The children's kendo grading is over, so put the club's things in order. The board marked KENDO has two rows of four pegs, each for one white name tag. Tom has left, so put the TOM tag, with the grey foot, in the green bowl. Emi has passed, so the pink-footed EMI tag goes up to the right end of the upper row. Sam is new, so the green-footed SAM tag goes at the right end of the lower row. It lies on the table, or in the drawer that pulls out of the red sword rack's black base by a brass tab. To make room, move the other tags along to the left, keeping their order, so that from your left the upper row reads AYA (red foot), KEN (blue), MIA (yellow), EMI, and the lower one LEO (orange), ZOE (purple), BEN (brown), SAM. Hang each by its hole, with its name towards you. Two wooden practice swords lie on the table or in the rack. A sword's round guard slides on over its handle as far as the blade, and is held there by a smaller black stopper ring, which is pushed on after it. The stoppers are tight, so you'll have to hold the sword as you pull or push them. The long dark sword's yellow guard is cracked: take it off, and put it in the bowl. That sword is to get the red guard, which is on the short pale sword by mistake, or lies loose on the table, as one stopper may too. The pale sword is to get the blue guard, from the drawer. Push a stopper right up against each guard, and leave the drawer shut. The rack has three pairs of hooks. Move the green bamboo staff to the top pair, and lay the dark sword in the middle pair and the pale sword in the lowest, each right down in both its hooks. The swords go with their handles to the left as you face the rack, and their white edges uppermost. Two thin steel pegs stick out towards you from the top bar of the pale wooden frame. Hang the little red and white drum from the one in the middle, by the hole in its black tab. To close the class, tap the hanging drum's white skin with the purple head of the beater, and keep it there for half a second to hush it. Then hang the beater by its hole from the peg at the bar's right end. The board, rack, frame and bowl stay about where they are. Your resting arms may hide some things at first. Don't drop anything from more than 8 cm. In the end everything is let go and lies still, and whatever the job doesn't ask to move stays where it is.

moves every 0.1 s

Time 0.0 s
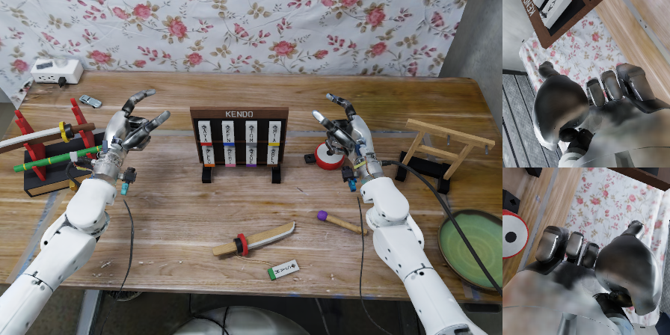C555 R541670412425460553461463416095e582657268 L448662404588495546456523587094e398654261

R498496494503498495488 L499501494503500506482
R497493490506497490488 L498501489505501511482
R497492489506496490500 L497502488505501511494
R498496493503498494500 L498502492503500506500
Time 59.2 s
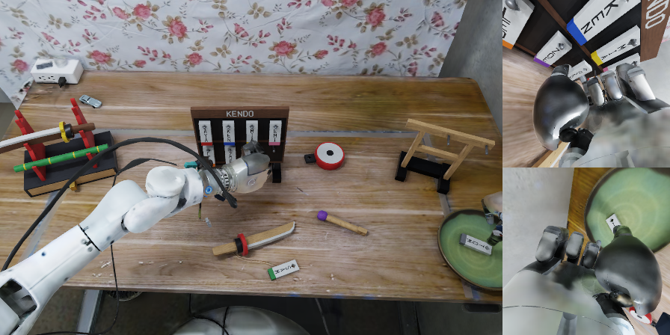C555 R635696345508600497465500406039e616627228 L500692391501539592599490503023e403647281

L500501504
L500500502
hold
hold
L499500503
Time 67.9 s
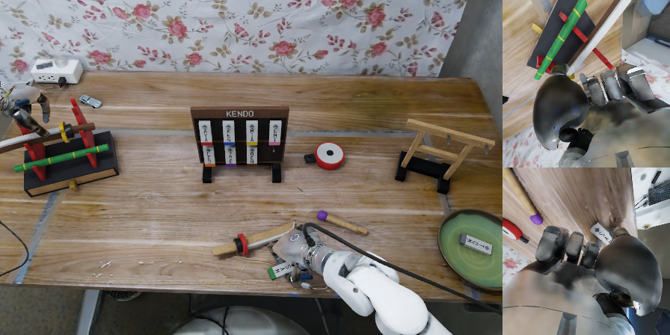C555 R520716329476597491536500407024e602647236 L374675401495600498468500595034e383631277

R500501500500500500488
R500501500500500500488
hold
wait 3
R500485499
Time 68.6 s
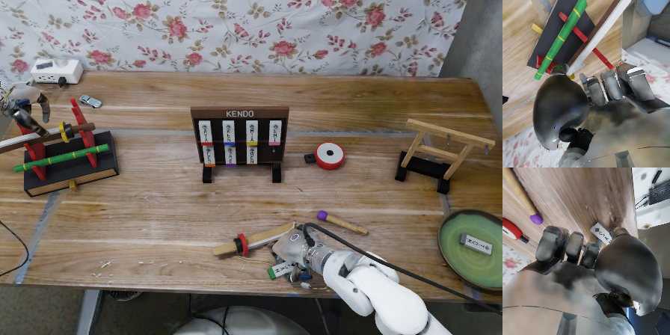C555 R520716330475597491536501407024e602647236 L374675401495600498468500595034e383631277

R500470499
R499464510505496497490
R499468518510493494490
R498478523513490492490
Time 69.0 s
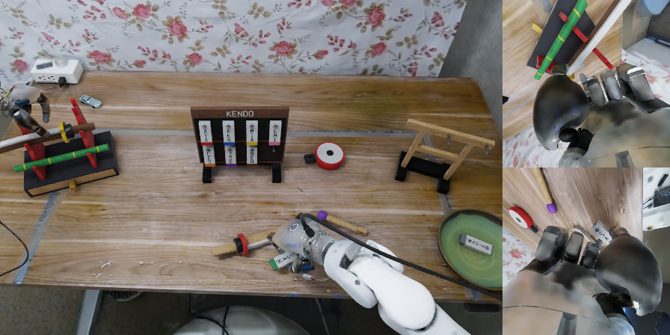C555 R520706333482598497542505409024e604645239 L374675401495600498468500595034e383631277

R495486523514489491490
R496491523514489491490
R496492522514489491490
R497492522514488491490
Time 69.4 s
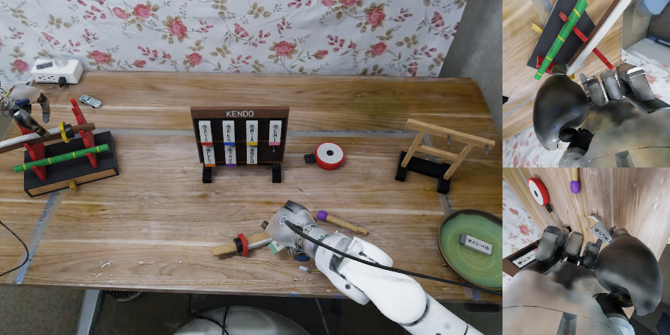C555 R519702342494599515557516419024e605644244 L374675401495600498468500595034e383631277

R496492522514488491490
R498493523514489490490
R497493523514489491490
R497493522514489491490
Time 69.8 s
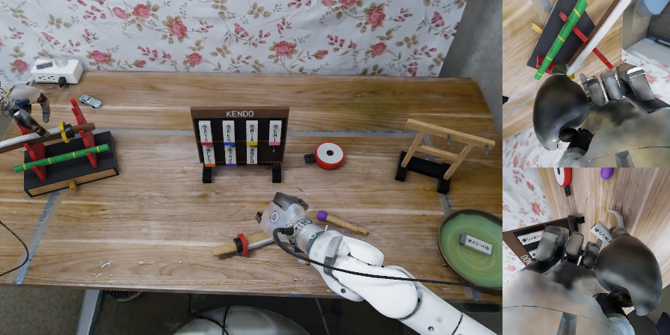C555 R518700351503594534571522433024e605644249 L374675401495600498468500595034e383631277

R498493522513489491490
R497493522513489491490
R498492523514490490490
R498493522514490490490
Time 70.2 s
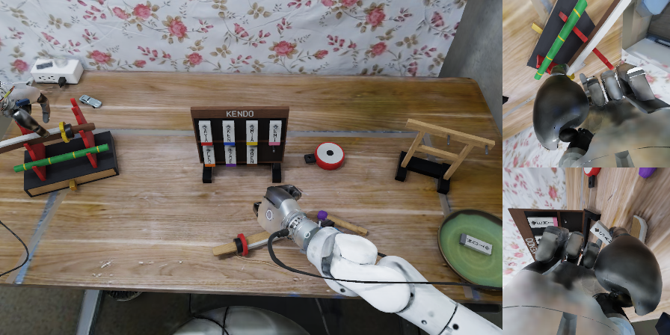C555 R517698359508586551582524447024e606643253 L374675401495600498468500595034e383631277

R497494522513489491490
R498494523513489491490
R499493523513489491490
R498493522513489491490
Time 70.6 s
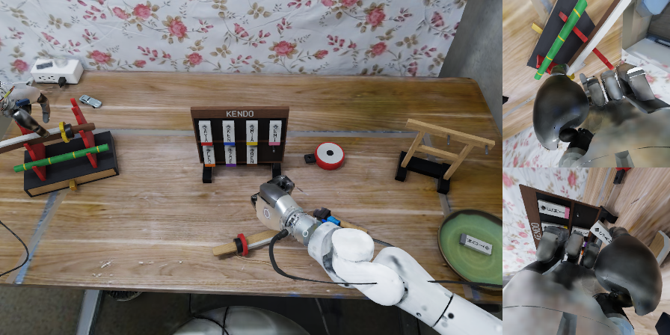C555 R516696368509572569593520468024e605642257 L374675401495600498468500595034e383631277

R499493523514490490490
R499493523514490491490
R498493523513489491490
R498493522512490492490
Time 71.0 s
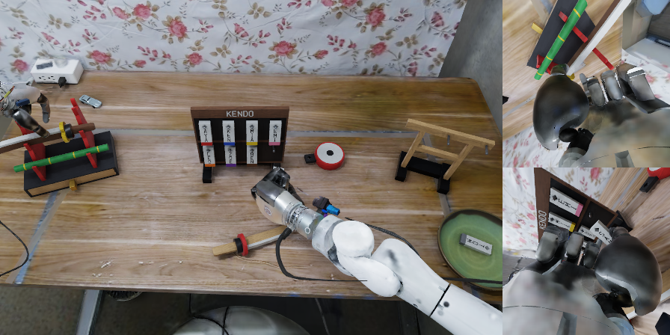C555 R515694377505556583598512486024e605642261 L374675401495600498468500595034e383631277

R499493520511492493490
R498494516509494495490
R498496509505497497490
R498496507504497498490
